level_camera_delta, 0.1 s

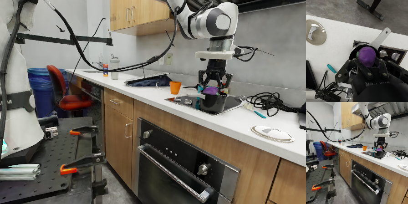R 269 126 659, -2 100 1, -76 -2 64, 60. Camera 201, 2 26 96, 100 -6 0

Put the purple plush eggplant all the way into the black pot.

R508525500499500498460
